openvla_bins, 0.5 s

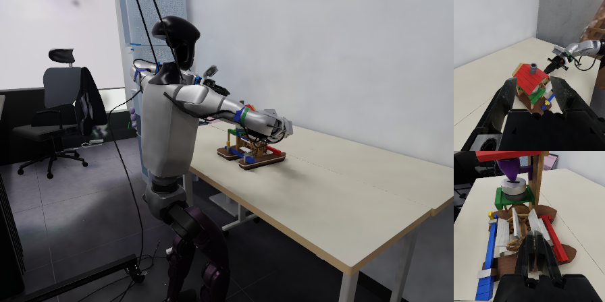R 137 -53 1118, -31 13 94, 94 -10 32, 0. L -3 -232 1170, 92 39 -8, -21 32 -92, 53. Camera 424, 0 -94 -33

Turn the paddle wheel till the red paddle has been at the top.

138 135 137 133 136 133 0 128 128 128 128 128 128 167
